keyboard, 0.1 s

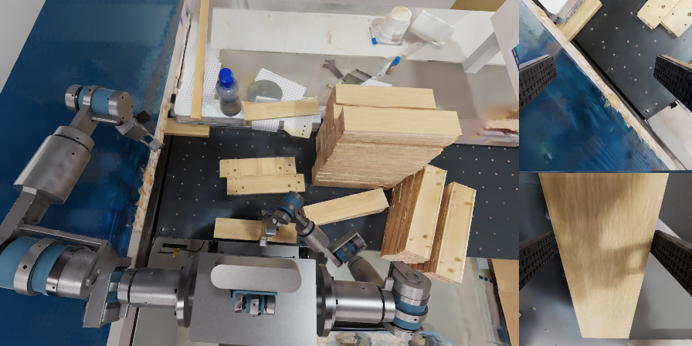R 12 1222 172, -20 98 1, -7 0 -100, 89. L -349 785 423, 1 96 29, 68 21 -70, 93. Camera 1241, 1 94 35, 100 -1 0

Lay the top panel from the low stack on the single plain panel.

R> x12
